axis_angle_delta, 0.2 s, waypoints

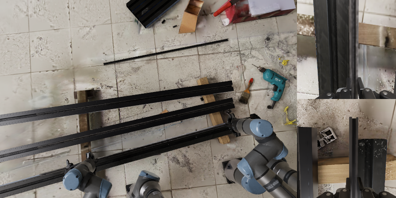R 324 -306 148, 0 2 -100, -100 -3 0, 14. L 299 510 164, 0 1 -100, 100 3 0, 14. Camera 487 147 1198, 9 -2 -100, -23 -97 0

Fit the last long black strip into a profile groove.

right position: -1.4 1.4 0.0; rotation: -0.90 -0.42 -0.06 0.1; gripper: 0.0
left position: -1.6 1.4 0.1; rotation: 0.68 -0.72 -0.12 0.2; gripper: 0.0
